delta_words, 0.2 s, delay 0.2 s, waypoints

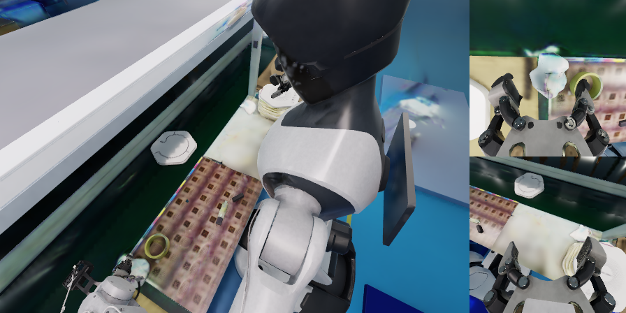R 173 564 812, -84 54 5, 6 1 100, 120. L -400 763 51, -44 84 31, 42 -11 90, 109. Camera 845, 0 81 58, 100 0 0

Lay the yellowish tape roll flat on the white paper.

L right 2 up 1 away 1 tipaway 0 open 1
